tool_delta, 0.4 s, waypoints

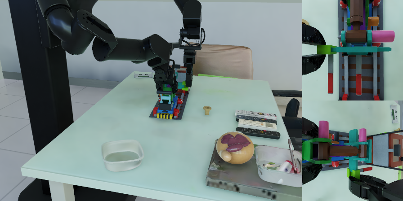R 75 437 1226, 16 72 68, 97 -1 -22, 42. L 182 436 1312, 1 100 1, 23 -1 97, 18. Camera 556, 0 37 93, 100 0 0

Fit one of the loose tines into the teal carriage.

R501500501499499501458 L511502500501501500482
